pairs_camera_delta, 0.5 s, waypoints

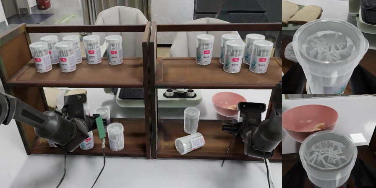R 352 99 890, 21 -17 96, 98 8 -20, 49. L -183 81 828, -9 -8 99, 99 -9 8, 48. Camera 604, -3 -86 -50

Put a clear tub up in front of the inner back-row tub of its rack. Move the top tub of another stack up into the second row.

R: position x=-1 y=-2 z=-1 rotation rx=+0.3 ry=+0.3 rz=+0.2 grip=-8 | L: position x=+1 y=-2 z=-2 rotation rx=+0.2 ry=+0.4 rz=+0.1 grip=-6
